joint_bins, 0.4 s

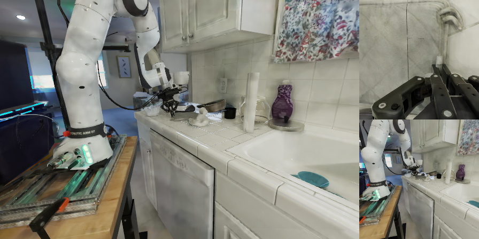R joints 26 25 24 -128 -46 152 -1, 364 433 20, 22 1 -98, -98 0 -22, 9. Camera 270 -620 289, 13 95 -28, 99 -15 -5

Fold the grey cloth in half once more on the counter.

126 105 136 120 141 120 123 0
